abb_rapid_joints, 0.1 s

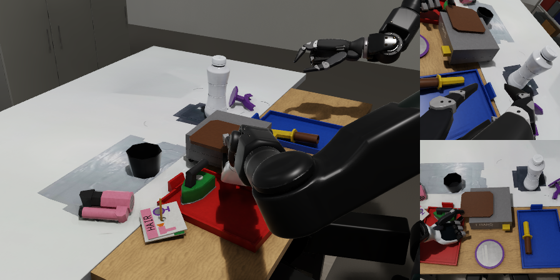R joints -75 -71 114 -33 44 5 -63, 435 -208 180, 54 69 -48, 83 -36 41, 35, tips 21 67 204, 17 122 203, 3 68 134, -20 76 137, -43 84 138. L joints -50 52 -65 -7 -146 4 40, 475 132 82, 72 -69 1, 1 -1 -100, 23, tips 6 91 184, 10 136 181, 20 97 133, 42 104 129, 65 111 125. Camera 57 906 578, 45 -76 -48, -86 -51 1
T_ROB_R: MoveAbsJ [-75.4,-71.0,114.3,-32.7,43.6,5.5,-62.9], vmax, fine, tool0;
T_ROB_R: g_MoveTo 35.3;
T_ROB_R: Set_thumb [21.2,67.5,204.1];
T_ROB_R: Set_index [17.0,122.2,202.7];
T_ROB_R: Set_middle [3.4,68.4,134.4];
T_ROB_R: Set_ring [-20.2,76.2,136.7];
T_ROB_R: Set_little [-43.0,84.5,138.0];
T_ROB_L: MoveAbsJ [-50.3,52.1,-65.0,-7.3,-145.8,4.1,40.2], vmax, fine, tool0;
T_ROB_L: g_MoveTo 23.0;
T_ROB_L: Set_thumb [6.5,91.4,183.5];
T_ROB_L: Set_index [9.6,135.9,180.7];
T_ROB_L: Set_middle [19.6,96.7,132.6];
T_ROB_L: Set_ring [41.8,103.6,128.8];
T_ROB_L: Set_little [64.6,110.9,125.4];

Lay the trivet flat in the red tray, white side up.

T_ROB_R: g_MoveTo 40.4;
T_ROB_R: Set_thumb [21.2,68.3,204.0];
T_ROB_R: Set_index [16.9,121.5,202.7];
T_ROB_L: MoveAbsJ [-51.5,50.3,-65.3,-5.9,-145.9,4.3,41.1], vmax, fine, tool0;
T_ROB_L: g_MoveTo 27.3;
T_ROB_L: Set_thumb [6.5,91.6,183.5];
T_ROB_L: Set_index [9.6,135.4,180.6];
